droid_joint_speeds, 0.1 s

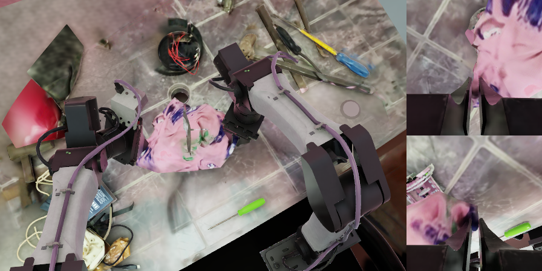R joints 1 102 67 -58 -1 56, 281 -194 55, -4 1 -100, -81 -58 2, 9. L joints -22 110 74 -24 33 21, 366 -2 68, 19 -66 -73, -81 -53 27, 9. Camera 106 -20 985, 22 -12 -97, -46 -89 0

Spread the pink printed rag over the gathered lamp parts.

[0.00, 0.02, 0.03, -0.04, 0.00, 0.00, 1.00, 0.01, 0.02, 0.03, -0.03, 0.03, 0.01, 1.00]
